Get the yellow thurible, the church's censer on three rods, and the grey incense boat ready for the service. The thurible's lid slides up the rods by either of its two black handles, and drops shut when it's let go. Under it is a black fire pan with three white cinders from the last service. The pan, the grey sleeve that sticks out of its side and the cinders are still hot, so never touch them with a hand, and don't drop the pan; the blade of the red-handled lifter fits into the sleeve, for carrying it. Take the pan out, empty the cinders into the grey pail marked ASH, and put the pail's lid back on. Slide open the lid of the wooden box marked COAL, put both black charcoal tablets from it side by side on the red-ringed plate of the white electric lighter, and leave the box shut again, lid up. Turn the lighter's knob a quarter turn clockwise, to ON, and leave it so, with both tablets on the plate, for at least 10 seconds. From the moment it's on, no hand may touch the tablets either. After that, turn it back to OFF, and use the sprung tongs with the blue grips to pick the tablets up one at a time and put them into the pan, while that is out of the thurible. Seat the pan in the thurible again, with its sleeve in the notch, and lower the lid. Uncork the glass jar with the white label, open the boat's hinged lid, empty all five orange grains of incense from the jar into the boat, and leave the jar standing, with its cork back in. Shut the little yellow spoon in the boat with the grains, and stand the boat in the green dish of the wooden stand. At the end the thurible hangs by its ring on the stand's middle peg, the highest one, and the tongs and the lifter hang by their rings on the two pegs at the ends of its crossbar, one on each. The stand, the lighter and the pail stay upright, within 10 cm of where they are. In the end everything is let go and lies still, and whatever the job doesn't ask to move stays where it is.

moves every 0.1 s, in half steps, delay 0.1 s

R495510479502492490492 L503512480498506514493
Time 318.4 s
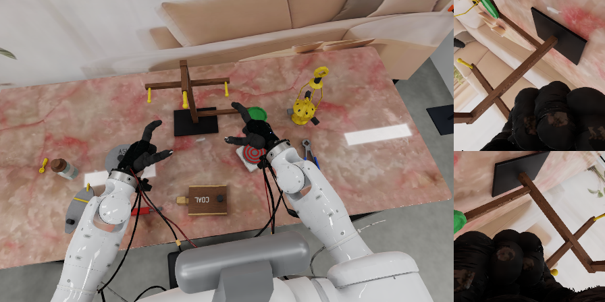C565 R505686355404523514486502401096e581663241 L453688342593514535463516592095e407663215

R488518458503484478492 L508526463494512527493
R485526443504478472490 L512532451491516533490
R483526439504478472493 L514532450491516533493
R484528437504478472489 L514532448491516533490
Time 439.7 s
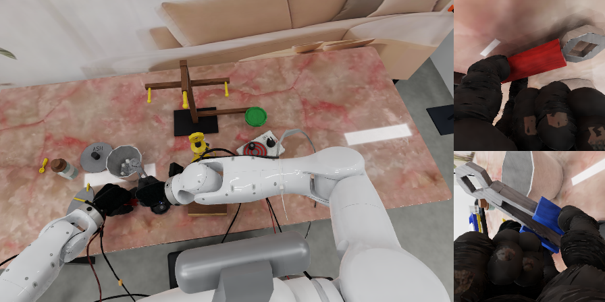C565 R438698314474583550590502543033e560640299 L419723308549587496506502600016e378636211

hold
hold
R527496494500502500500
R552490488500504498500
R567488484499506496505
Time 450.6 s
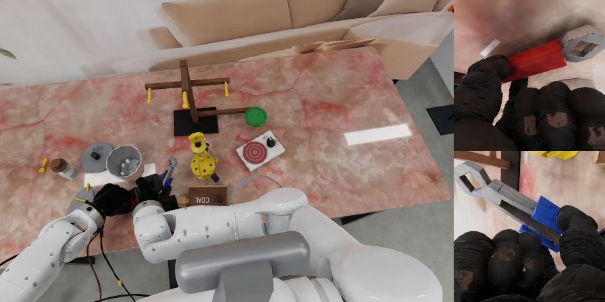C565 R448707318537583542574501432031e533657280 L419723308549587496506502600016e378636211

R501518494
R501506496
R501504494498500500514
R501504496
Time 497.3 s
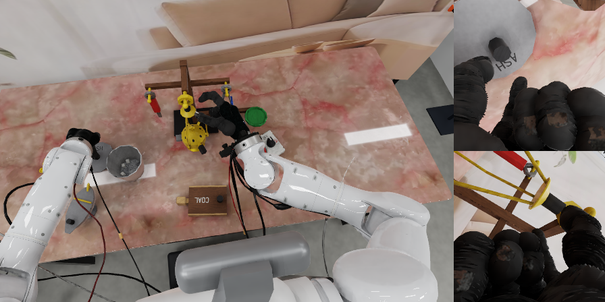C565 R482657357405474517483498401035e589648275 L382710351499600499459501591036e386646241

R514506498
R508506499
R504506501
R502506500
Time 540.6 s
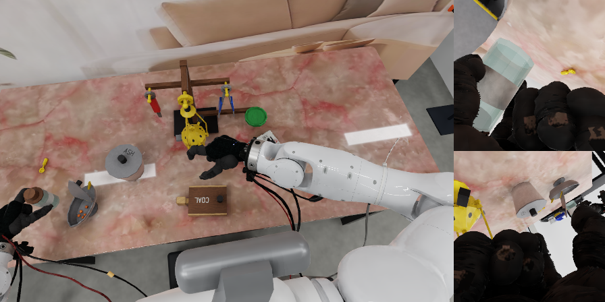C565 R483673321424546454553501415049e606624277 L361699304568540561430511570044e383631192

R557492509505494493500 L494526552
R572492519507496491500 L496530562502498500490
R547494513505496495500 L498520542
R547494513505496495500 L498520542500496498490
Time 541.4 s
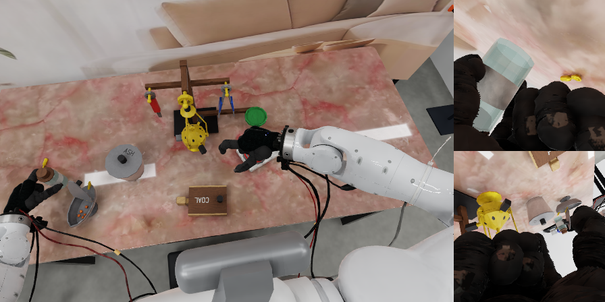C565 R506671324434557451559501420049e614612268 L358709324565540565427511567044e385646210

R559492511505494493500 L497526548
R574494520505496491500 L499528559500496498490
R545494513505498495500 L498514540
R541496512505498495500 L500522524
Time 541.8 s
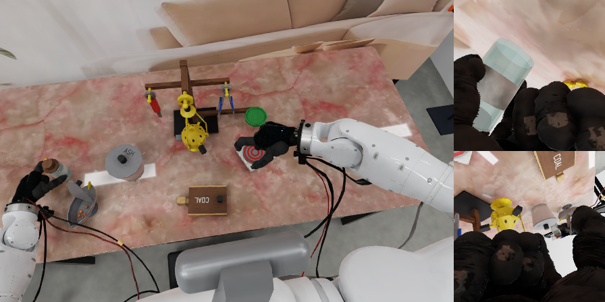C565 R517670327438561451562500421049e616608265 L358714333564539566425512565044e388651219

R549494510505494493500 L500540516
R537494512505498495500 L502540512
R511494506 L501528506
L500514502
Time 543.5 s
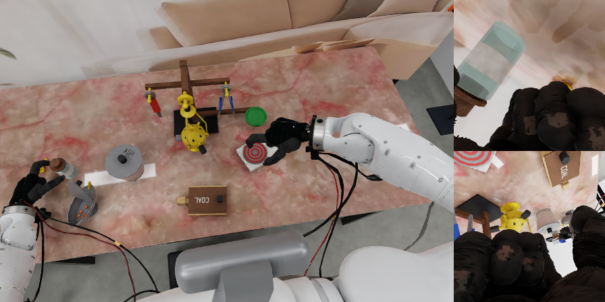C565 R523670328440564452563500422049e617607263 L352716329564539566425511565070e388650221

L494492487
L496494489
L497492491
L495490491
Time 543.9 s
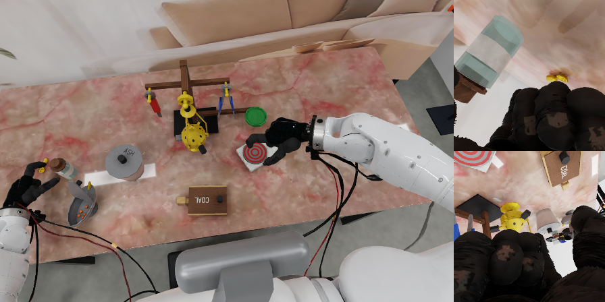C565 R523670328440564452563500422049e617607263 L350714327564539566425511566070e386649219

L495492491
L495492491
L497494491
L499498494
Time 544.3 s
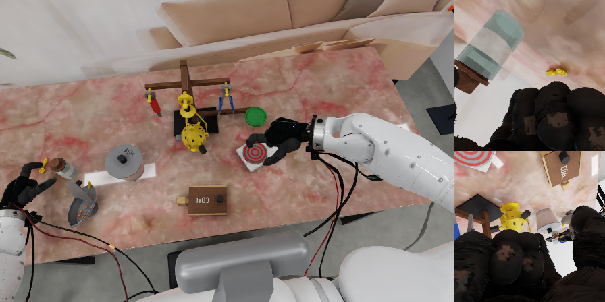C565 R523670328440564452563500422049e617607263 L349711326564539566425511566070e386648217

L501502496
hold
hold
L509480509503510505490
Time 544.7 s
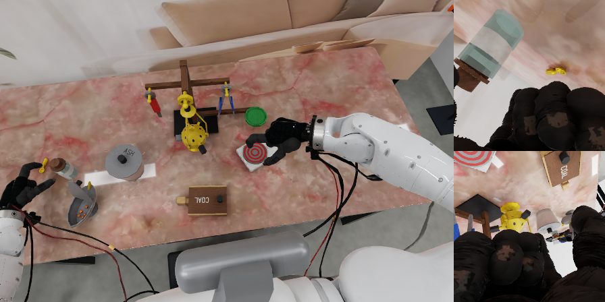C565 R523670328440564452563500422049e617607263 L350711326565539565426511567068e385647218

L515458523506522511490
L517446531510526514485
L516448529510526512490
L508472515505514507500
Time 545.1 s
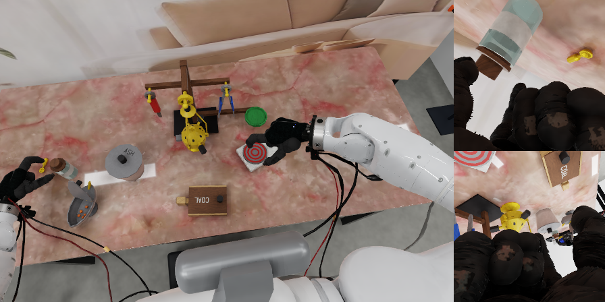C565 R523670328440564452563500422049e617607263 L353702331572541556438502578050e383645219

L499490506
hold
hold
hold
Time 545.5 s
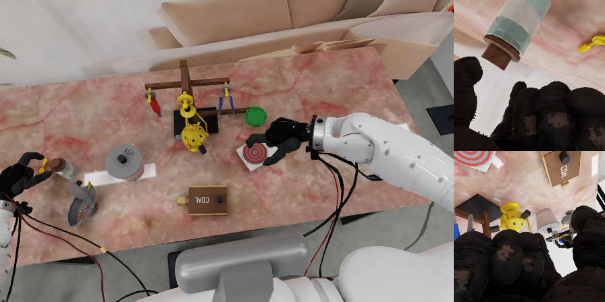C565 R523670328440564452563500422049e617607263 L353701331572542556438501579050e383645221

hold
L513508508
L522514514
L526510516
L520506513
L516506513
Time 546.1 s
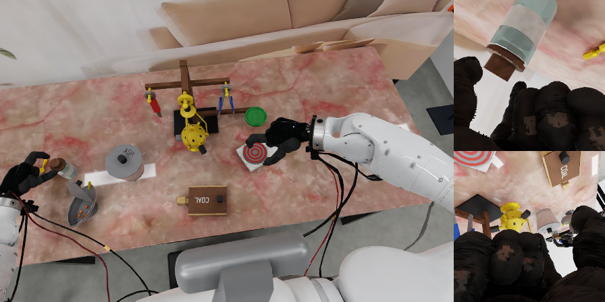C565 R523670328440564452563500422049e617607263 L356703333572542556438501579050e384646221

L514506512
L511504510
L505502505502502500460
L504502503502502500460
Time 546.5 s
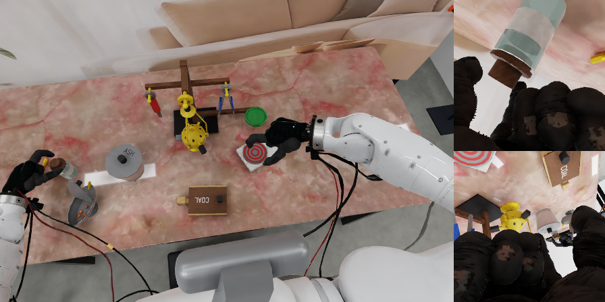C565 R523670328440564452563500422049e617607263 L359704335572541556439500579025e384647222

L502504500500500500478
L502504500498500498478
L502504500498500498478
L504506499
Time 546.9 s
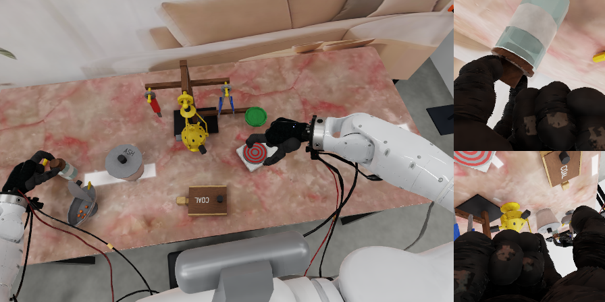C565 R523670328440564452563500422049e617607263 L359704335572541555439500579025e384647223

L506506499
L504510499
L504512499
L504514499
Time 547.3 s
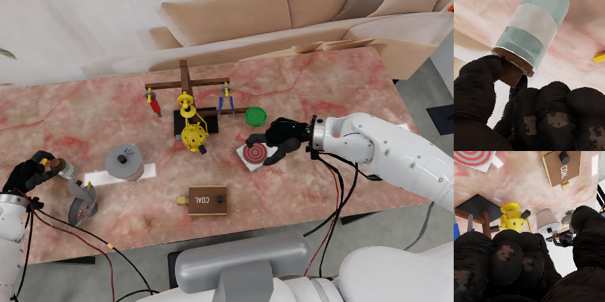C565 R523670328440564452563500422049e617607263 L359704336572540556439500579025e385647223

L505518497
L505516497
L505516495
L505516495
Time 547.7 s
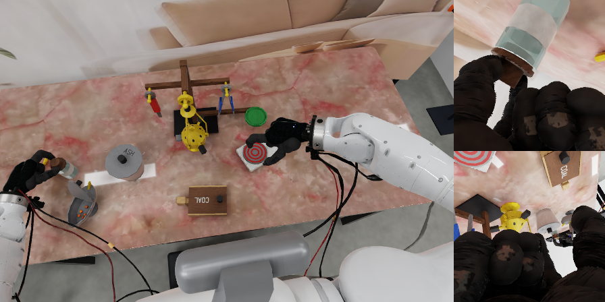C565 R523670328440564452563500422049e617607263 L359704336572540556439499579025e385648223

L505516495
L505516495
L505516495
L505516495
L505516493
L505516493
L505516495
L503510494
L503504496498500500490
L502498498500498500490
L500494500500494500490
L500496500500488500490
L500496500502484500490
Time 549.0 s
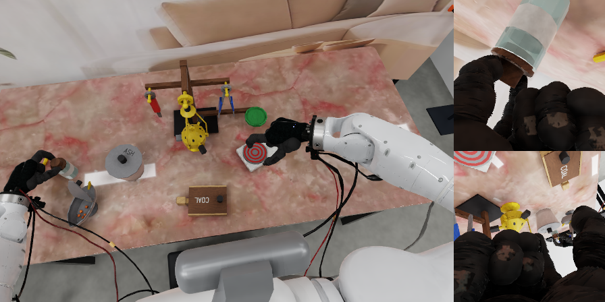C565 R523670328440564452563500422049e617607263 L358704336569541559435500576025e385648221

L502496498502482500490
L504496499502482498490
L506496501502482498490
L504498501502482498490
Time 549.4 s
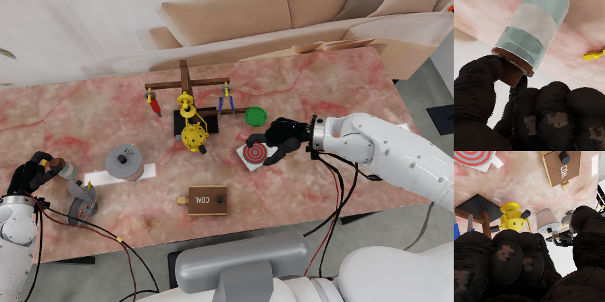C565 R523670328440564452563500422049e617607263 L358704336560541568425499566025e387649216

L504496501502482498490
L504496501502482498490
L504496501502490500490
L504496501
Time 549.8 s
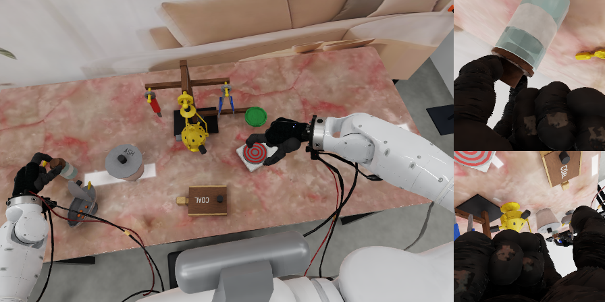C565 R523670328440564452563500422049e617607263 L359704336553541575418499558025e389650213

L500496502
L500496502
L498496502
L498496502
L498496502
L498496502
L498496502
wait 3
L500504502
L500508502
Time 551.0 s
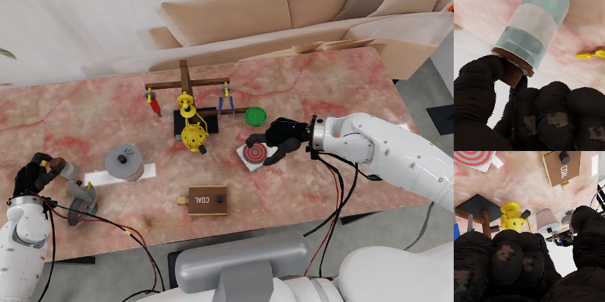C565 R523670328440564452563500422049e617607263 L359703336552540575418499558025e389651213

L502512500
L502514498
L502518498
L503522496
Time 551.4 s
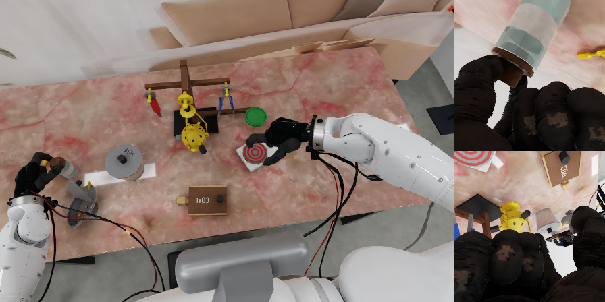C565 R523670328440564452563500422049e617607263 L358704337552539576418498557025e390651214

L505524495
L505528493
L505532491494500497490
L506536489492500497490
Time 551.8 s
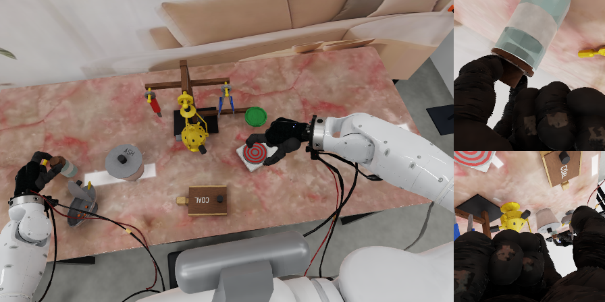C565 R523670328440564452563500422049e617607263 L358704338552537577418497557025e390652215

L508540489492500499490
L508544487492500499490
L508544485490502498490
L509542483488502498490
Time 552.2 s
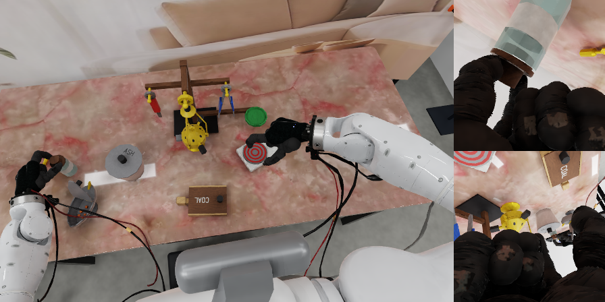C565 R523670328440564452563500422049e617607263 L358704338552536578418496557025e391653216

L500500500500500500490
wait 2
L500504498
L500504498498500500530
L500504498498500500530
L500502498500500500522
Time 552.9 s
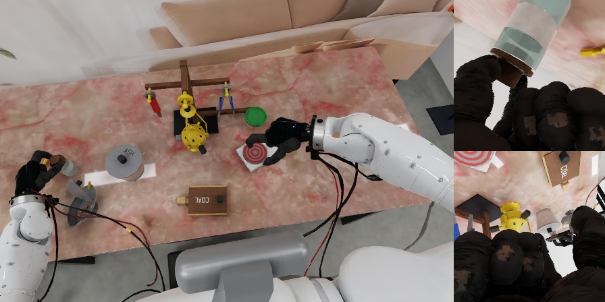C565 R523670328440564452563500422049e617607263 L358704338552536577418496557049e391653216

hold
L494496487
L486494475
L484492473
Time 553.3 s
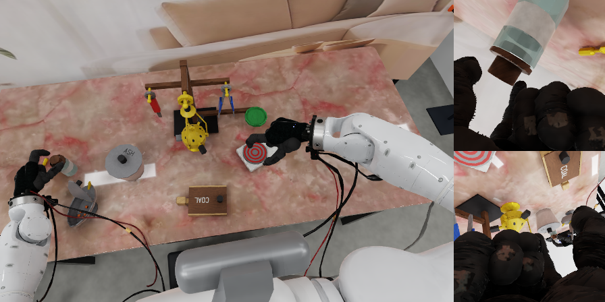C565 R523670328440564452563500422049e617607263 L356703336552536578418495557050e390652215

L489494480
L493482483
L491470482
L492480489
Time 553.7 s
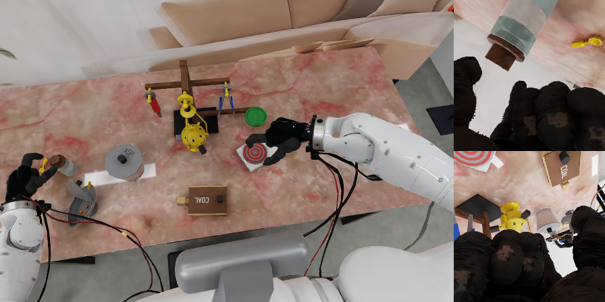C565 R523670328440564452563500422049e617607263 L354699333552535578418495557050e389650211

L499496494
L503504496
hold
hold
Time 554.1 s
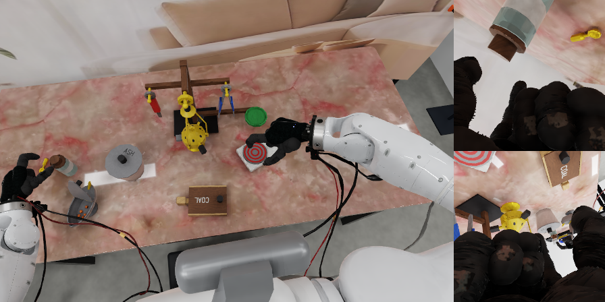C565 R523670328440564452563500422049e617607263 L353699331551537578417496556048e387648209

hold
L489516480488494502491
L478528462479486507491
L470534471474482508492
L468538487472482508500
L464532521474482508492
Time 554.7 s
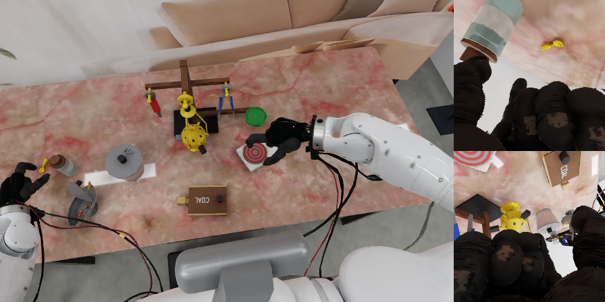C565 R523670328440564452563500422049e617607263 L347705326539552576411500546038e387647209

L465530545476484508493
L473520544485488506500
L478516547489490504500
L478518549489490504500
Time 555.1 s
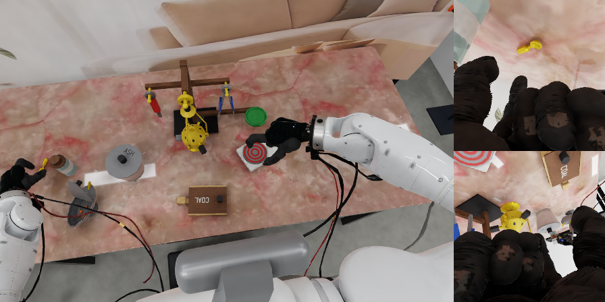C565 R523670328440564452563500422049e617607263 L340711334529564571407501537031e387649218

L482512550491492503500
L486510540493494503500
L489508529495494503500
L492508523496496501500
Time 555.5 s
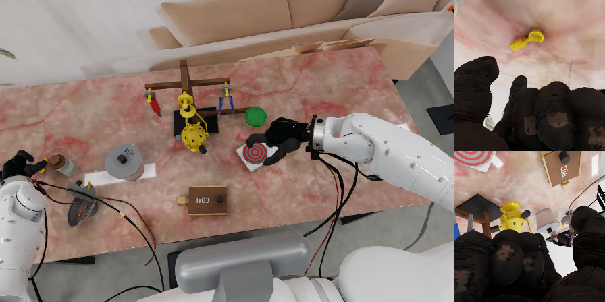C565 R523670328440564452563500422049e617607263 L336713342523569569405500531031e388651230

L495508521496498499500
L495506519496498499500
L498506516498498502500
L496504514498498502500
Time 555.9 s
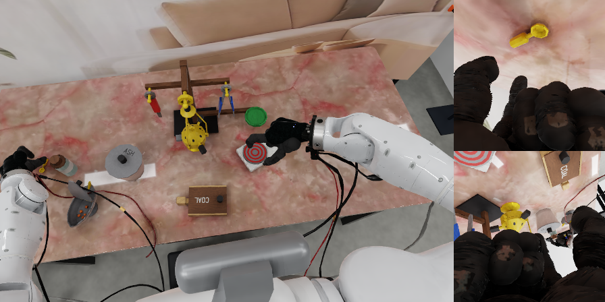C565 R523670328440564452563500422049e617607263 L335714345522570568405501530031e389651234

L496506514498498502500
L496504516496498501500
L498506510
L501502506
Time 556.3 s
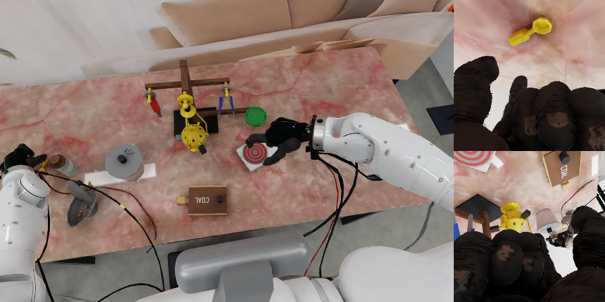C565 R523670328440564452563500422049e617607263 L334714348520572567404500529031e390651238

L502504502
L504502501
hold
hold
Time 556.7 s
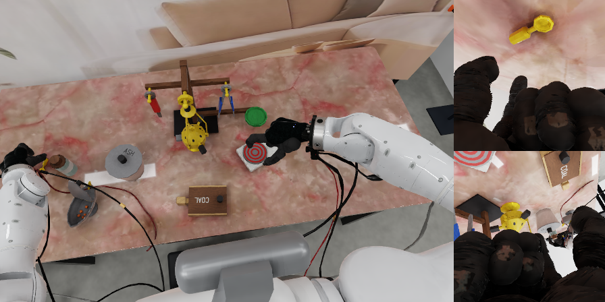C565 R523670328440564452563500422049e617607263 L334714348520572567404500529031e390651239

hold
hold
L502520500
L502536500502502498500
L502540500
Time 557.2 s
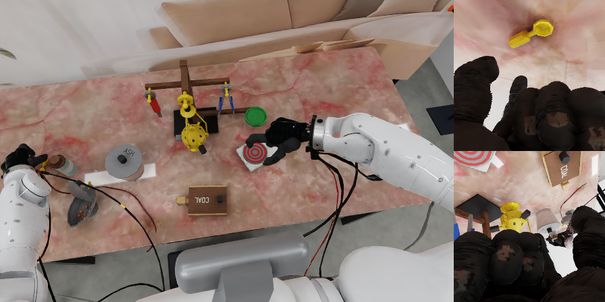C565 R523670328440564452563500422049e617607263 L334718348521571567404501530031e391651240

L500536500
L502530502
L502528502
L500514502
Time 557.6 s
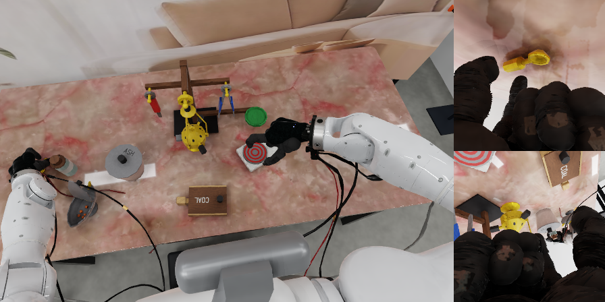C565 R523670328440564452563500422049e617607263 L334725348521571567404501529031e394652244

L500504502
L499498504502502500471
L502500502502502500471
L500502498500500502495
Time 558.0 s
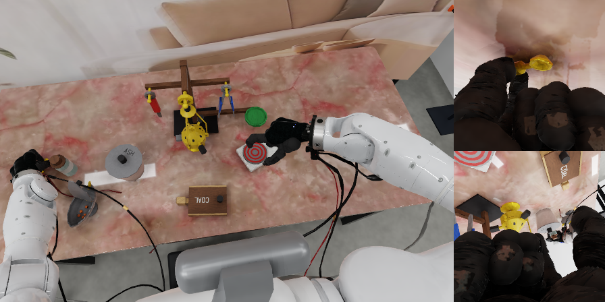C565 R523670328440564452563500422049e617607263 L334725348522570568405501530008e394652246

L500502498500500502495
L500504498498500500495
L502480500
L502456500
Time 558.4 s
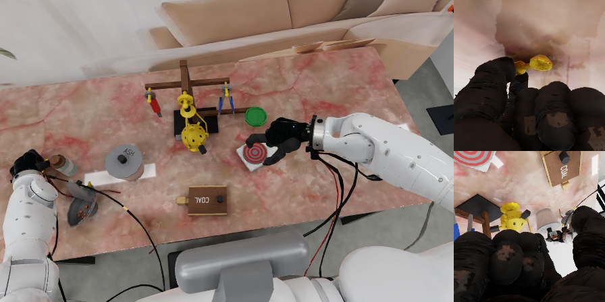C565 R523670328440564452563500422049e617607263 L335724348522571567405501530008e393652244

L498442502
L498444500
L500466500
L500486502
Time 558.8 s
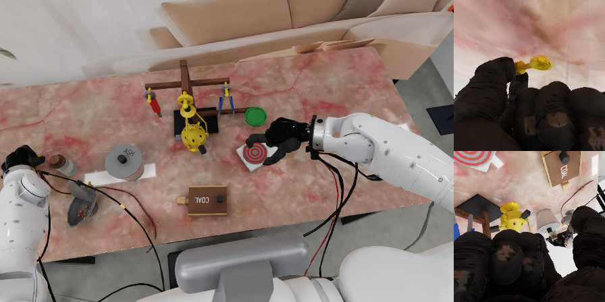C565 R523670328440564452563500422049e617607263 L334714348522571567405501530008e390651238

hold
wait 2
L512498476
L525494453500502500495
L536496439500506502495
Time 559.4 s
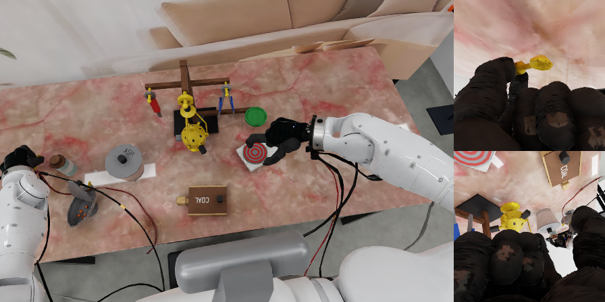C565 R523670328440564452563500422049e617607263 L337713344522571567405501530008e389651232

L538496437500506502495
L538496435498506500495
L540494437498506500495
L540492437498506502495
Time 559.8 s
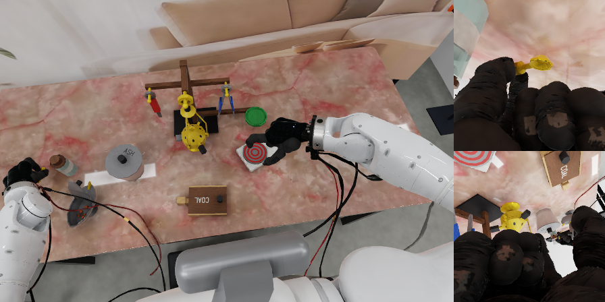C565 R523670328440564452563500422049e617607263 L346711330525572565406501534008e387649215

L542494438
L526496462
L530496464500506500495
L538488453500506500495
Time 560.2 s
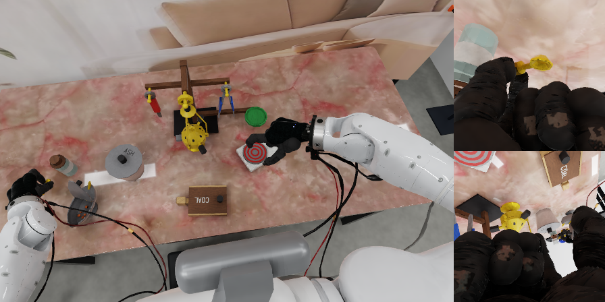C565 R523670328440564452563500422049e617607263 L352710322526572565407501537008e386646205

L547492443498506500495
L530496464
L532494466498506500495
L541488460500506502495
